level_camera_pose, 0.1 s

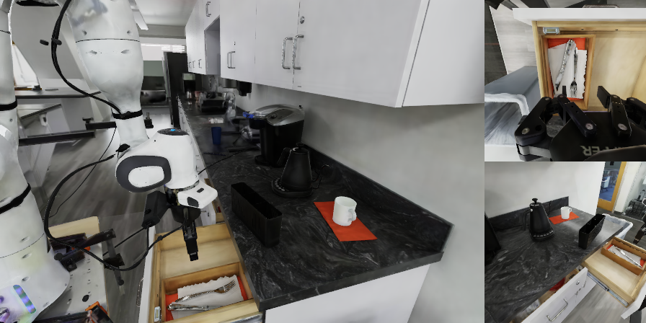R -134 479 530, 7 100 0, -28 3 96, 59. Camera 525, 0 37 93, 100 -1 0
R466620383507600500472503596059

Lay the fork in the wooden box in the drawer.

R463611384507600502473500596060
